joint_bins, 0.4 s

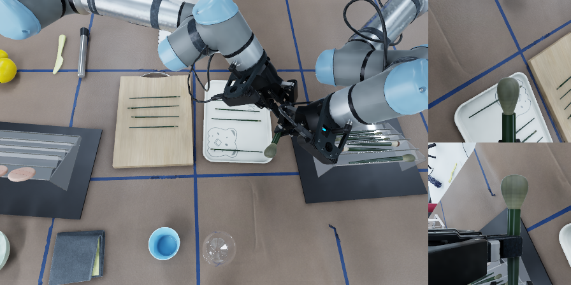R joints 27 -29 71 -48 97 109, 510 216 222, 34 61 -72, -34 -63 -70, 35. L joints -57 -127 -86 -102 -151 -26, 558 203 216, -22 -38 -90, -44 -78 44, 13. Camera 847 -13 808, -40 8 -91, 6 100 6

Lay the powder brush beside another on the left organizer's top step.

128 125 134 124 128 128 102 126 128 126 133 127 131 0
